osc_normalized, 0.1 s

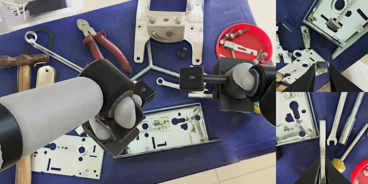R 461 -93 56, 0 21 -98, 100 0 0, 7. L 357 129 65, -17 10 -98, -64 -76 3, 20. Camera 292 30 674, 26 7 -96, 5 -100 -6

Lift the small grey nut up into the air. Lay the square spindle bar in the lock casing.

[0.000, 0.000, 0.000, 0.000, 0.000, 0.000, 1.00, 0.022, 0.009, 0.044, -0.095, 0.027, 0.046, 1.00]
